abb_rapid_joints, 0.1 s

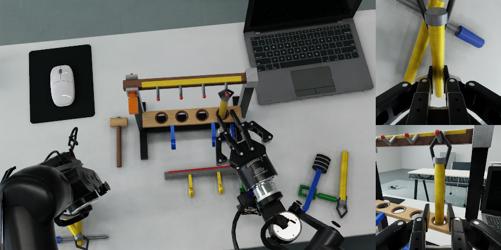R joints 15 -3 38 69 26 24 26, 468 -67 172, 94 35 -1, 35 -94 0, 29. L joints -87 5 66 -74 -17 -2 27, 323 326 37, 2 32 -95, -45 85 27, 16. Camera 93 54 1212, 33 -3 -94, -9 -100 0
T_ROB_R: MoveAbsJ [14.6,-3.2,37.5,68.8,25.5,23.7,25.7], vmax, fine, tool0;
T_ROB_R: g_MoveTo 29.4;
T_ROB_L: MoveAbsJ [-87.4,4.5,65.9,-74.1,-17.3,-2.0,27.4], vmax, fine, tool0;
T_ROB_L: g_MoveTo 16.2;

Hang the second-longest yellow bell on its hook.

T_ROB_R: MoveAbsJ [10.1,-10.3,36.2,76.4,23.5,22.7,25.4], vmax, fine, tool0;
T_ROB_R: g_MoveTo 30.1;
T_ROB_L: MoveAbsJ [-93.7,9.1,65.1,-80.3,-18.6,-2.5,26.6], vmax, fine, tool0;
T_ROB_L: g_MoveTo 0.0;
